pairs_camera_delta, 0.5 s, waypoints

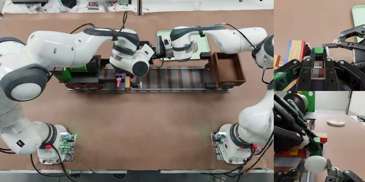R 16 -228 1051, -93 10 36, 1 -96 28, 46. L -2 -234 1009, -5 -40 91, 100 -4 4, 15. Camera 1039, -1 -35 -94

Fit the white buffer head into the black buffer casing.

R: position x=+14 y=+1 z=-5 rotation rx=-0.1 ry=+0.3 rz=+0.7 grip=-40 | L: position x=+0 y=+1 z=+2 rotation rx=-0.1 ry=-0.1 rz=+0.2 grip=-15
